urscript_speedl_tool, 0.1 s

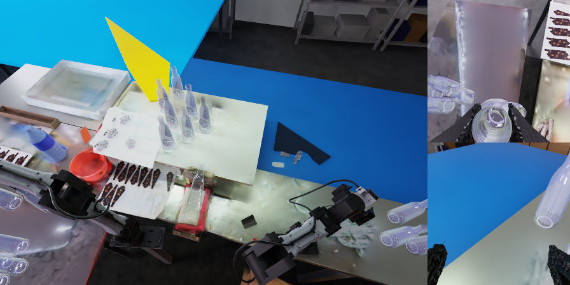R 544 814 300, 82 33 46, 49 0 -87, 94. L -770 639 282, -68 73 2, 2 0 100, 27. Camera 960, -1 82 57, 100 1 0

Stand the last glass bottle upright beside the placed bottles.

speedl(in_tool([0.039, -0.112, -0.025, 0.40, 0.02, -0.16]), a=5) # right
rq_move(1) # right
speedl(in_tool([-0.002, 0.045, -0.130, -0.13, 0.08, 0.10]), a=5) # left
rq_move(255) # left
